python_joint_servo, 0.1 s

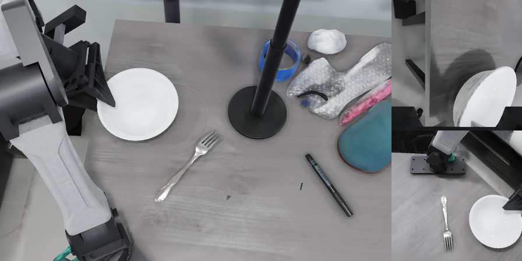R joints 72 116 77 -68 34 27, 155 224 41, 45 -41 -80, 61 -51 60, 36. Camera 35 -182 791, 27 30 -92, 75 -66 0
arm.servo_j([1.253, 2.029, 1.345, -1.183, 0.587, 0.477])
arm.gripper.move(0.036)

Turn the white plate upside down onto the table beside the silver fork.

arm.gripper.move(0.000)
